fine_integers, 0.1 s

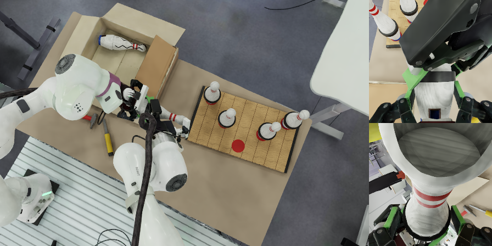R 519 43 223, 55 62 -55, -64 -11 -76, 83. L 511 55 219, 7 -55 -83, -99 -12 0, 65. Camera 372 -188 1262, 15 9 -99, 44 -90 -1
51885,4311,22328,-18150,11740,-1785,8260,51137,5499,21938,20139,-17796,6049,6486

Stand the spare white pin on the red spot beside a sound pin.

51921,3067,22332,-18073,11669,-1637,8256,51116,5531,21971,20143,-17794,6048,2449
